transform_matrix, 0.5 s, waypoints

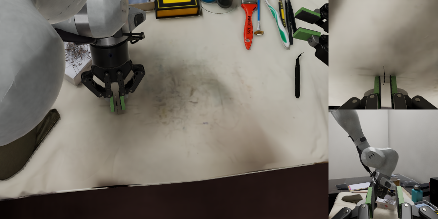R 410 -260 246, 16 95 28, 99 -17 0, 35. L 359 80 14, -45 -6 -89, 17 -98 -2, 16. Camera -10 -3 841, 39 -2 -92, 0 -100 2
right matrix: -0.047 0.985 0.163 0.410 -0.272 -0.170 0.947 -0.260 0.961 0.000 0.276 0.246; gripper: 0.035
left matrix: 0.877 0.172 -0.449 0.359 0.163 -0.985 -0.060 0.080 -0.453 -0.021 -0.891 0.014; gripper: 0.016

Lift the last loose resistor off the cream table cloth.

left matrix: 0.879 0.172 -0.444 0.361 0.162 -0.985 -0.061 0.080 -0.448 -0.018 -0.894 0.014; gripper: 0.004
